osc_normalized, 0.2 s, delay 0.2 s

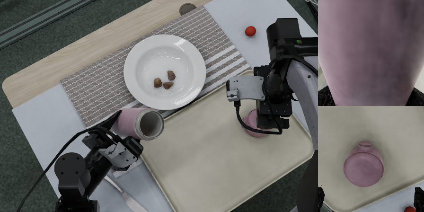R 267 -376 106, 0 3 -100, 83 -55 -1, 94. L 388 -91 115, 43 -89 -17, -81 -29 -52, 65. Camera 116 -6 956, 30 -19 -93, -52 -85 0

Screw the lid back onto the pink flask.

[-0.002, 0.001, 0.002, 0.005, -0.004, -0.007, -1.00, 0.001, -0.002, 0.004, -0.006, 0.001, -0.005, -0.15]
